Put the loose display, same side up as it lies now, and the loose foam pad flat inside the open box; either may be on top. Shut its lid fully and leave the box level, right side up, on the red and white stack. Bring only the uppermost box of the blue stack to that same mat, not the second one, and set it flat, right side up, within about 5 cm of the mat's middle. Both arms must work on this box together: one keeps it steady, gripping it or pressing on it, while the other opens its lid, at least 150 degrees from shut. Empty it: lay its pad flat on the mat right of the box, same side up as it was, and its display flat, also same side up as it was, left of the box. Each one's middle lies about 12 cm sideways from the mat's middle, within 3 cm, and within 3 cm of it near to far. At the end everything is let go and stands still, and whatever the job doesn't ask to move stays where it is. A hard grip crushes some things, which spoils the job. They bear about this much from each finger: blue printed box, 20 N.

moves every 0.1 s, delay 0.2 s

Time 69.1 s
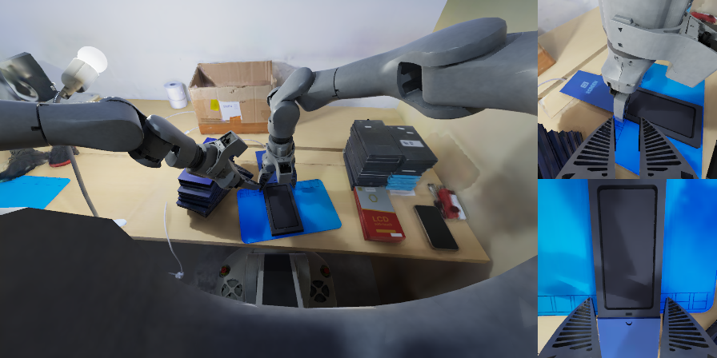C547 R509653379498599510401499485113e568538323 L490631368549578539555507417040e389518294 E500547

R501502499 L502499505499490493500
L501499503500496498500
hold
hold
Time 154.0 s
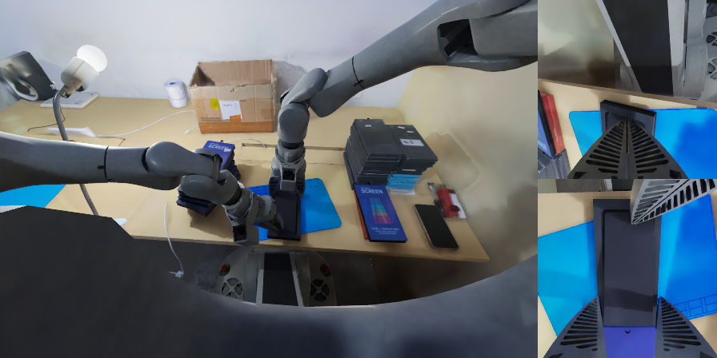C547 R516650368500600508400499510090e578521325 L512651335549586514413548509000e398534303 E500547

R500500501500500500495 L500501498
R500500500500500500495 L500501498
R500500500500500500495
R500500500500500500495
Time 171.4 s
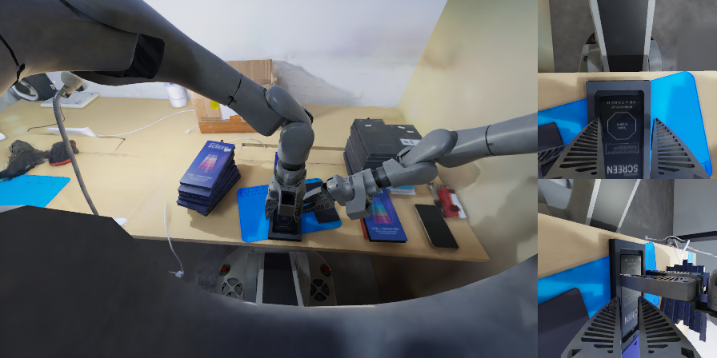C548 R526647353421561508439421506028e621538295 L512653346495600501401495510082e457509328 E500547

L499498500499499500495
L499498500500499500495
L500499499500500500507
hold
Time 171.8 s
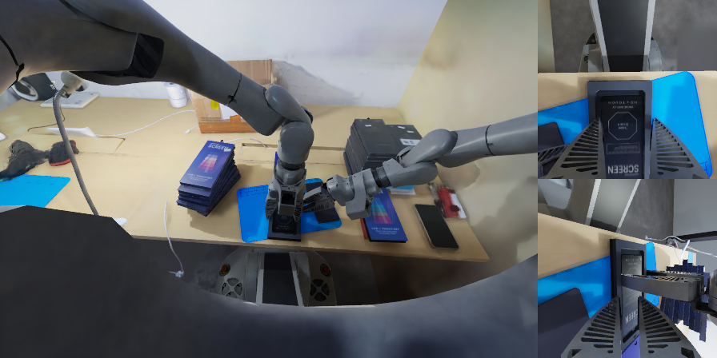C548 R526647353421561508439421506028e621538295 L512652345495600500401495510080e457509328 E500547

hold
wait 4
L499499500500500500509
hold
hold
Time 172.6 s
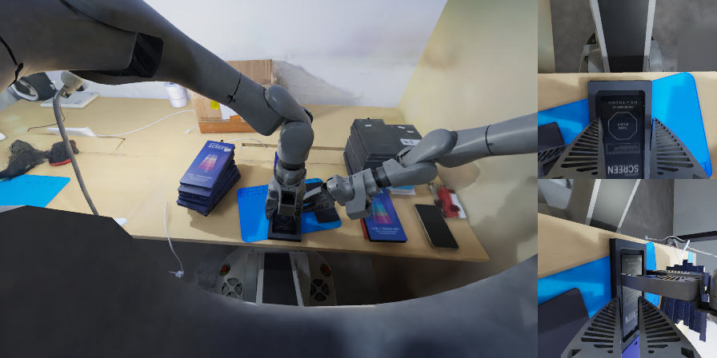C548 R526647353421561508439421506028e621538295 L512652345495600501401495510080e456509328 E500547

hold
hold
L500501499
L500502500
hold
hold
hold
hold
hold
hold
L500501500
L500502500
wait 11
L500500500500500498500
L500499500499500495500
L500498500499500493500
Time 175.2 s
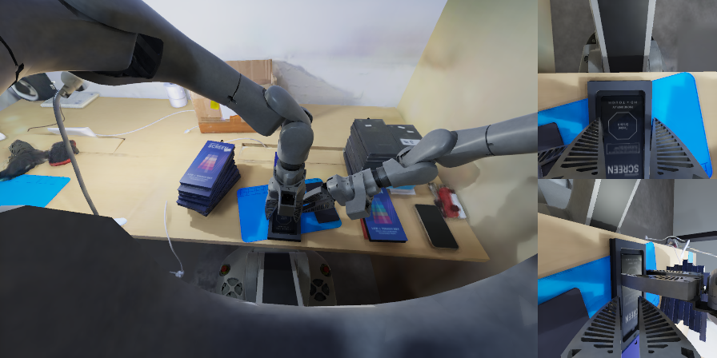C548 R526647353421561508439421506028e621538295 L512653345495600500401495509080e456509328 E500547

L500497500499500492500
L500497500499500492500
L500497500499500492500
L499496500499500490500
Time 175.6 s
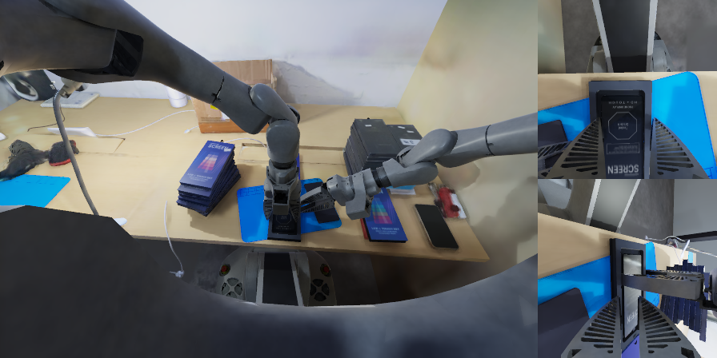C548 R526647353421561508439421506028e621538295 L512652345504600499401504510080e449508328 E500547

L499496500499499489500
L499495500499499489500
L498495500499500489507
R497499501 L498497501500500494500
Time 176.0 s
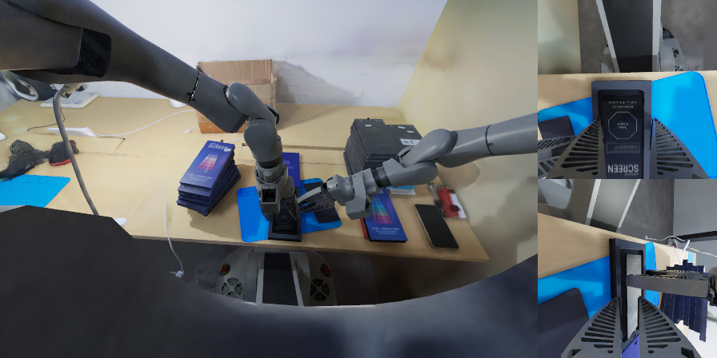C548 R526647353421561508439421506028e621538295 L512651345518598498402518509079e440507327 E500547

R494499501 L498498501
R490499502 L500499501500500500495
R488499502500499500500 L500499503500500500495
R489499501 L500499502500500500495
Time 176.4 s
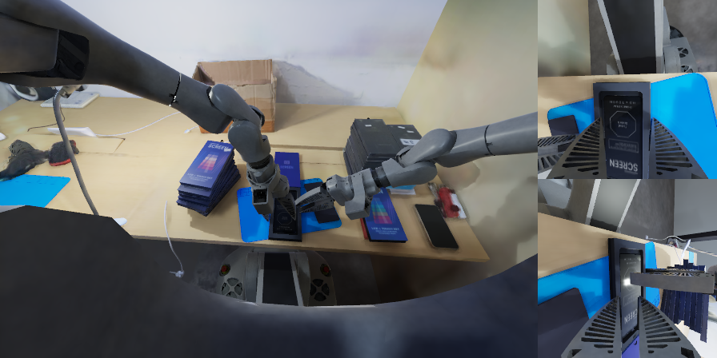C548 R525647353422562508438421506027e621538295 L512650345525597497404525509075e434508326 E500547

R494500500
R494500500
R493500501
R491500501
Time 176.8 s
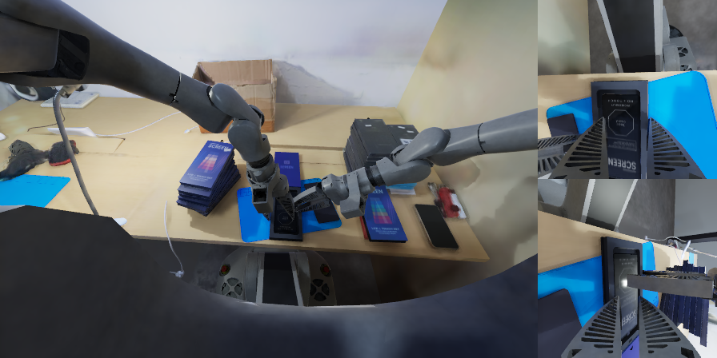C548 R522647354422562507438422506027e620538297 L511650346525597497404525509068e434508326 E500547

R491501500
R493500500
R496500500
R497499500
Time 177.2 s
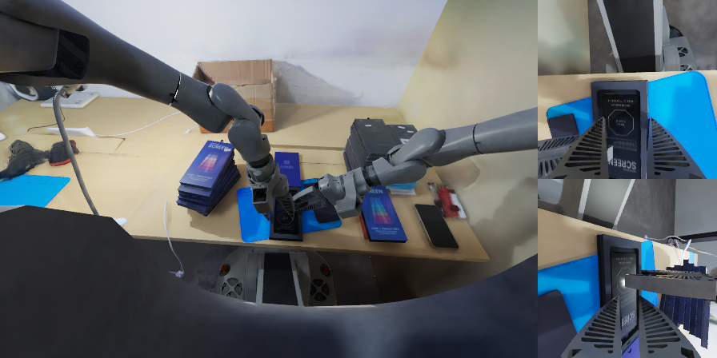C548 R520648354422562507438422505027e619539297 L511650345525597497404525509068e434508326 E500547

R498499500
R498499500
R498499500
R498499500
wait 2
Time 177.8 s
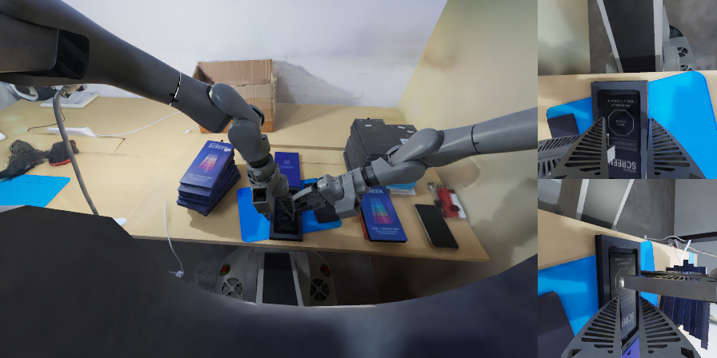C548 R519648354422562507438421506027e619539298 L511650345525597497404525509068e434508326 E500547

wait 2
R505498500 L500500500500500500521
R510496500 L500500500500500500521
R514496499500498501500 L500500500500499501512
R515499497 L500500500500499503500
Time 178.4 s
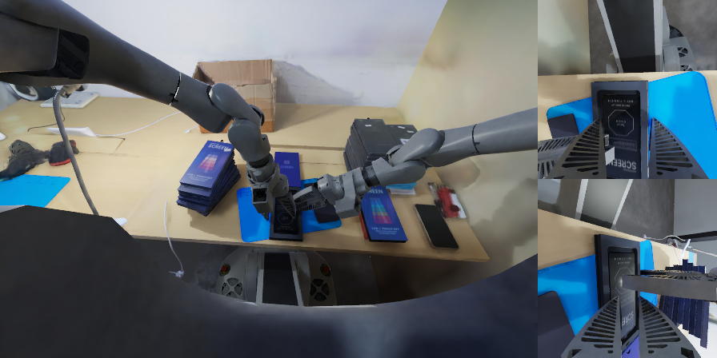C548 R520647354422562508439421506027e619539297 L511650345525597497404525509082e434508326 E500547

R514502497 L499500502501500504500
R509502496500498499500 L499500502
R508503497 L498500502501499506500
R509503497 L497501502501498510500
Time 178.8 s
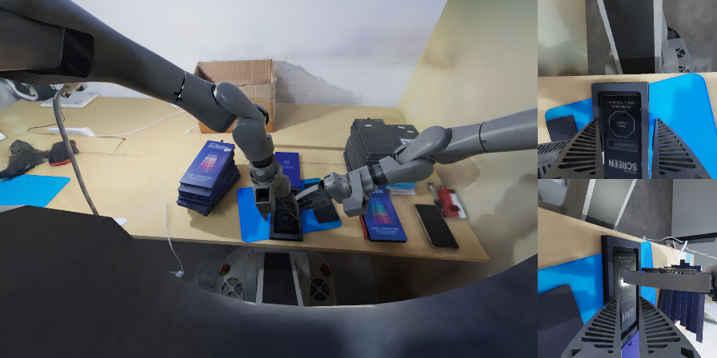C548 R524646354421560507440420505027e620538297 L512650345522597497403522509088e436507326 E500547

R509504496 L500500503502499511500
R507503496 L500500502501499507500
R505503497 L499500502501499510500
R504503496 L497501502502498516500
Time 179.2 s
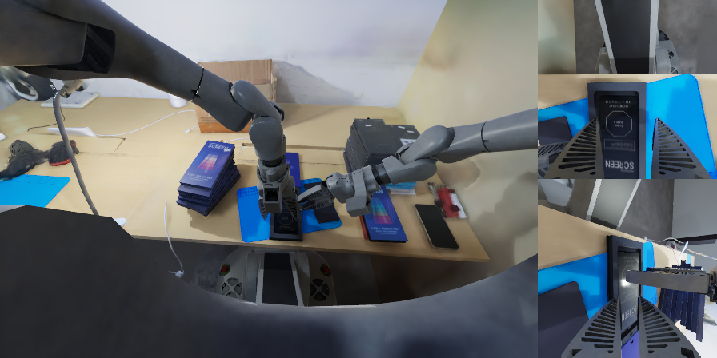C548 R526646355421561507440420504027e620538296 L511650345511599498401511508088e444506327 E500547

R503503496 L501503501502499511500
R503502496 L502507499501500504500
R503502496 L499505500
R502501498 L497503500
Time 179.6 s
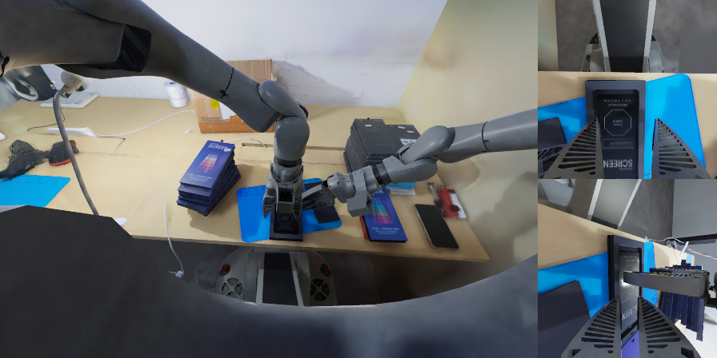C548 R526646354421561506439421504027e620538296 L511650346497600501400497507088e454507328 E500547

L496502500
L497502500
L497502500
L497502500
L498501500
hold
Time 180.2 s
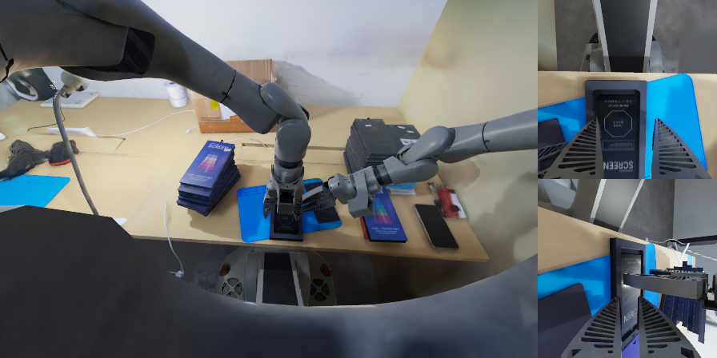C548 R527647354421561506439421504027e620538296 L511651346496600501400496507088e454507328 E500547

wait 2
L498502500
L497502500
L498502500
L500502501
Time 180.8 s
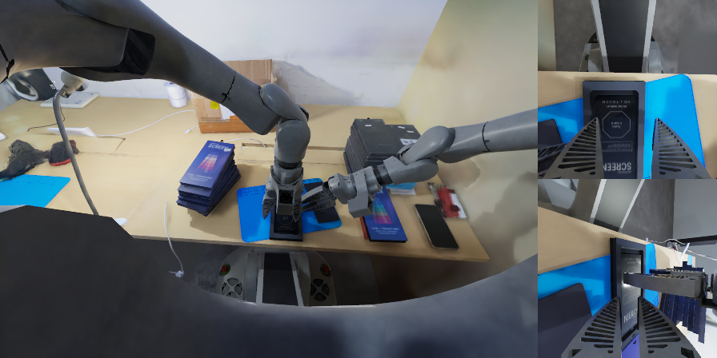C548 R527647354421561506439421504027e620538296 L510651345495600500400495506088e454508328 E500547

L501502502
L501502502
L501503502
L502503502
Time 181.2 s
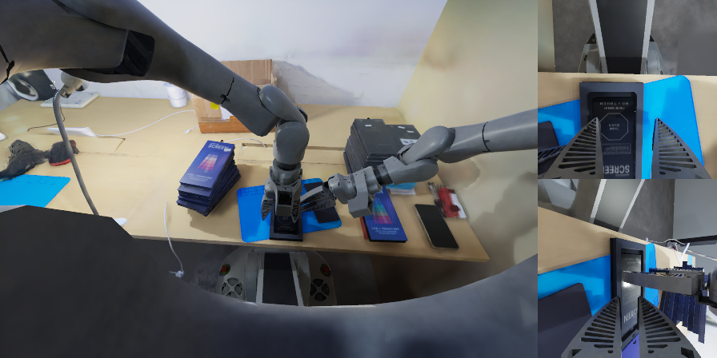C548 R527647354421561506439421504027e620538296 L509652345495600500400495506088e454508328 E500547

L500500500
hold
L500500501
hold
L501500502
L501500502
